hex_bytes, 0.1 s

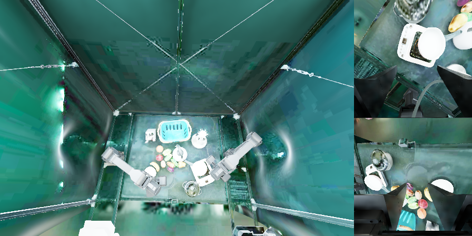R -111 1082 34, 32 95 -2, -94 32 -6, 46. L 295 1094 120, -13 99 -3, -63 -7 77, 86. Camera 1262, 2 90 44, 100 -2 0

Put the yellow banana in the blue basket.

8008008008008008007697567E072D80A835837000
